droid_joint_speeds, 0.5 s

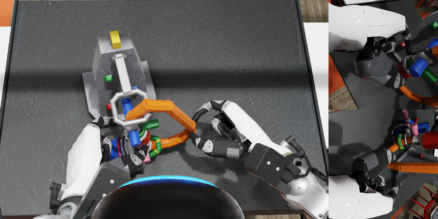R joints -24 -57 53 5 30 -18 -10, 310 -58 114, 12 93 -34, 99 -11 5, 17, tips 5 85 181, -5 120 178, -14 82 116, -32 84 115, -51 89 116. L joints -13 45 -36 -50 -51 54 67, 283 44 147, 55 -72 -42, -78 -62 5, 46, tips -3 -66 185, -12 -130 181, -21 -81 116, -38 -83 114, -56 -87 113. Camera 2 17 861, 42 -3 -91, -1 -100 3

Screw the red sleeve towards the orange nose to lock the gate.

[0.00, 0.00, 0.00, 0.00, 0.00, 0.00, 0.00, 1.00, 0.000, 0.000, 0.000, 0.000, 0.000, 0.000, 0.000, 0.000, 0.000, 0.000, 0.000, 0.000, 0.000, 0.000, 0.000, -0.08, 0.00, -0.09, 0.06, -0.04, -0.06, 0.05, 0.44, 0.000, 0.000, 0.000, 0.000, 0.000, 0.000, 0.000, 0.000, 0.000, 0.000, 0.000, 0.000, 0.000, 0.000, 0.000]
